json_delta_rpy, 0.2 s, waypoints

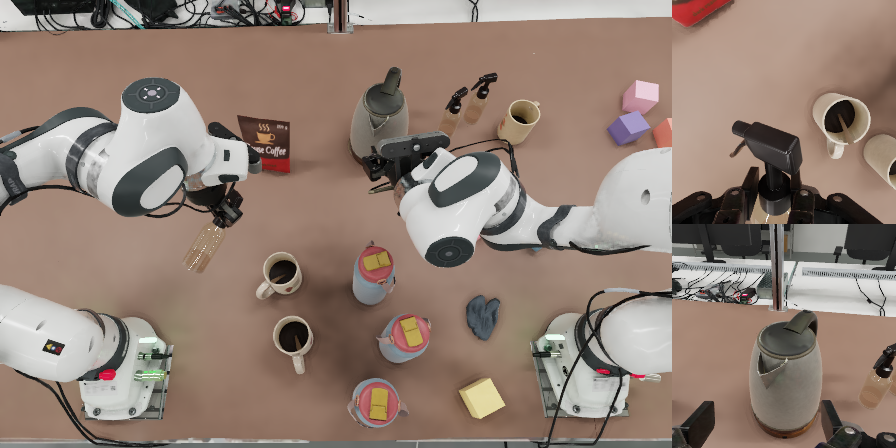R 384 -103 261, 84 13 -53, 16 -99 1, 86. L 229 248 260, -7 1 -100, -66 -75 4, 27. Camera -89 8 1036, 36 2 -93, -1 -100 -2

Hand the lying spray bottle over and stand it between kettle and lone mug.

{"right": {"position": {"x": -27.6, "y": 42.7, "z": 15.8}, "rotation": {"roll": 0.5, "pitch": 1.1, "yaw": 3.6}}, "left": {"position": {"x": 27.1, "y": 15.2, "z": 21.8}, "rotation": {"roll": 0.1, "pitch": -3.9, "yaw": -7.7}, "grip": 0.00}}
